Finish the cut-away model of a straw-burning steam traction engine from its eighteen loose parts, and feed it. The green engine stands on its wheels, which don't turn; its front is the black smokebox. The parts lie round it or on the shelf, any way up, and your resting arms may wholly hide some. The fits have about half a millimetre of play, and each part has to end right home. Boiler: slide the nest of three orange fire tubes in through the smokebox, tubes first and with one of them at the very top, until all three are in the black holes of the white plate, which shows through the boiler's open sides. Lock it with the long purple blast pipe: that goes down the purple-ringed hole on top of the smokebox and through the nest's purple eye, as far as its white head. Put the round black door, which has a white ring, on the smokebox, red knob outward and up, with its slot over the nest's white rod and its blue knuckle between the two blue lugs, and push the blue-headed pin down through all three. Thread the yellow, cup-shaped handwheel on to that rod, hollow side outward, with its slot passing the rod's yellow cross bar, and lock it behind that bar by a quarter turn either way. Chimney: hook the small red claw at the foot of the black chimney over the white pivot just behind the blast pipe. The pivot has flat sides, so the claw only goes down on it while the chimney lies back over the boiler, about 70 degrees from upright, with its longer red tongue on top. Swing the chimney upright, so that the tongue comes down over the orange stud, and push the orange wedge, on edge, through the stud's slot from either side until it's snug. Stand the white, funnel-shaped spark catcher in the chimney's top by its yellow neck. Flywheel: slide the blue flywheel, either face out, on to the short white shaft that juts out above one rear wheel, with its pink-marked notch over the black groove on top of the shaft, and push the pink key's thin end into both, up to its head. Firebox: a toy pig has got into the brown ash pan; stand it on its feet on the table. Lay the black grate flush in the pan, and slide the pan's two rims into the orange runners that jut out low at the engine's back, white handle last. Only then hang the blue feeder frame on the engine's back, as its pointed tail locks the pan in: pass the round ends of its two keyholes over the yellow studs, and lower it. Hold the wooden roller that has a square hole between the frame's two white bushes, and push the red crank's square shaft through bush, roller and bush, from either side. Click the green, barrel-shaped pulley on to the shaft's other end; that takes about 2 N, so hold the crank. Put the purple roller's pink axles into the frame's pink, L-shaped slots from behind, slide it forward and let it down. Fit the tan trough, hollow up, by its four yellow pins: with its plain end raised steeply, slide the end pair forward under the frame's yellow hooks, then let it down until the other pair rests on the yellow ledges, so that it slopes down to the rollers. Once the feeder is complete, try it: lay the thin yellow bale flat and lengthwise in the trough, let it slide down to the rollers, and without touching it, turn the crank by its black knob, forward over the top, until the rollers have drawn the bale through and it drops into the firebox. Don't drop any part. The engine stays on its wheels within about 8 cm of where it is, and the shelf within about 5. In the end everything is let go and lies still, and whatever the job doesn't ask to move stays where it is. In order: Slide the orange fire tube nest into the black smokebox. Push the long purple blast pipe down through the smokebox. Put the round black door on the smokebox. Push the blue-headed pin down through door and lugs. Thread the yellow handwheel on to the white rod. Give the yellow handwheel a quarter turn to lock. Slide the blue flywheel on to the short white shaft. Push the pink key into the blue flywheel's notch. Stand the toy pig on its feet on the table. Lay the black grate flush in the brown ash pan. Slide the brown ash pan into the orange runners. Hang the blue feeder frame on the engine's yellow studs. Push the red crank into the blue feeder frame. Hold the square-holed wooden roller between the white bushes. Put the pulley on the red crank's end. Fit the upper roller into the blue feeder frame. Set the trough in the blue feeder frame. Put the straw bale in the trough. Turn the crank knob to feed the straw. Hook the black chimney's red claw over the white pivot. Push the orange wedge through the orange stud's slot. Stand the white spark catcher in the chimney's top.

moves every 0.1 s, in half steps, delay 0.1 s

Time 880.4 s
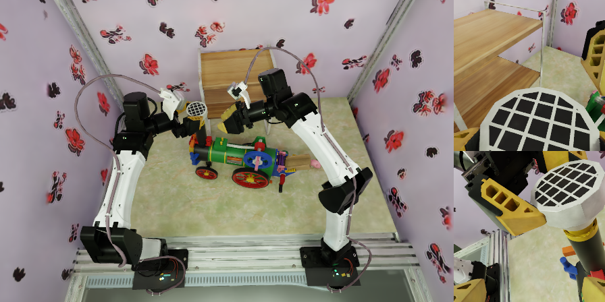C558 R493643367406535496513544589061 L475644379579525557558500419066

L497522502
L497510502
L497504499
L497504499
